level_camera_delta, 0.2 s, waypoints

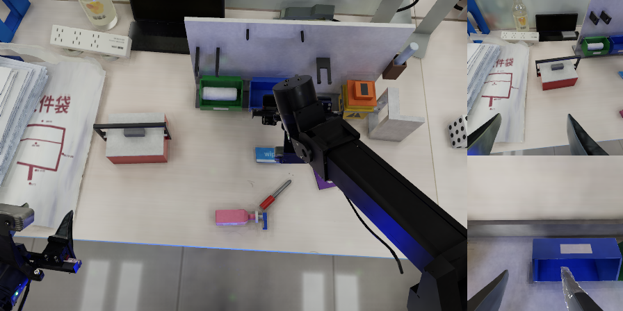R 126 678 340, 3 74 67, -100 1 3, 58. L -277 552 89, 13 50 86, 99 -1 -15, 68. Camera 759, 1 95 31, 100 -1 0

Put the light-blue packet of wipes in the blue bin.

R500470460485523524501 L499501500500499500500
